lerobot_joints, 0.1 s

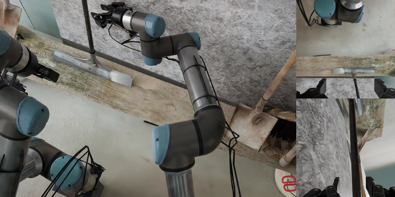R joints 124 -40 54 -159 -51 -13, 612 456 793, 18 88 -44, -95 28 16, 52. L joints 84 -124 80 -58 -88 -6, 212 425 1028, 21 1 -98, 0 100 1, 87. Camera -78 -40 1994, 33 13 -94, 38 -93 0
{"right_j1.pos": 123.6, "right_j2.pos": -40.2, "right_j3.pos": 53.8, "right_j4.pos": -159.2, "right_j5.pos": -50.8, "right_j6.pos": -13.2, "right_grip.pos": 59, "left_j1.pos": 83.5, "left_j2.pos": -124.1, "left_j3.pos": 80.3, "left_j4.pos": -58.3, "left_j5.pos": -88.4, "left_j6.pos": -6.4, "left_grip.pos": 100}

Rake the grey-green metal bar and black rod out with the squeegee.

{"right_j1.pos": 124.9, "right_j2.pos": -38.4, "right_j3.pos": 51.6, "right_j4.pos": -159.2, "right_j5.pos": -51.5, "right_j6.pos": -12.5, "right_grip.pos": 60, "left_j1.pos": 83.5, "left_j2.pos": -124.1, "left_j3.pos": 80.3, "left_j4.pos": -58.3, "left_j5.pos": -88.4, "left_j6.pos": -6.4, "left_grip.pos": 100}
